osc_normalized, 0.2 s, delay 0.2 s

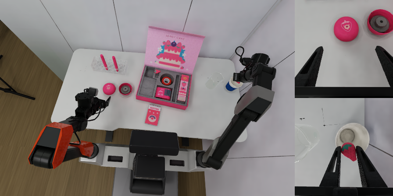R 450 -499 125, 38 -12 -92, -6 -99 11, 26. L 293 290 90, 83 -11 -55, -13 -99 0, 94. Camera -35 13 907, 39 1 -92, 7 -100 2

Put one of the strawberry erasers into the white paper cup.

[0.007, -0.032, -0.006, 0.002, 0.000, -0.026, 0.70, 0.000, 0.000, 0.000, 0.000, 0.000, 0.000, -0.89]
